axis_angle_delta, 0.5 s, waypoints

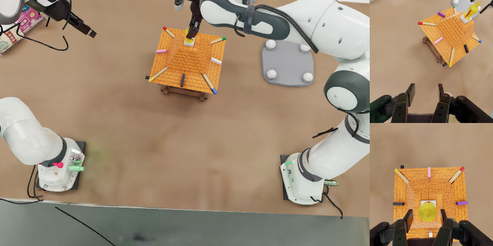R 432 -5 359, 3 25 -97, 99 -14 -1, 54. L 366 355 407, 9 -47 -88, -69 -67 29, 45. Camera -262 -6 1205, 35 0 -94, 5 -100 2

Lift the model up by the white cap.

right position: 0.1 0.3 -1.3; rotation: -0.11 -0.92 -0.37 0.3; gripper: 5.0
left position: 0.0 0.0 0.0; gripper: 4.5
